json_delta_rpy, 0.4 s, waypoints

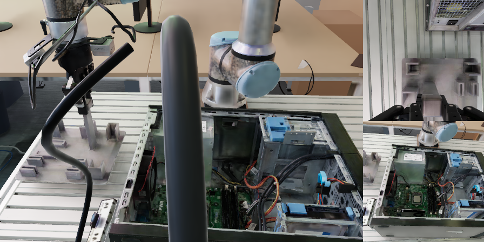R 287 -371 167, 0 0 -100, 100 -5 0, 31. Camera 916 -118 567, -82 -2 -57, -3 100 0

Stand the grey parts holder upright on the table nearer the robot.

{"arm": {"position": {"x": -139.6, "y": 31.2, "z": -10.5}, "rotation": {"roll": 0.0, "pitch": 0.0, "yaw": 0.4}, "grip": 0.00}}
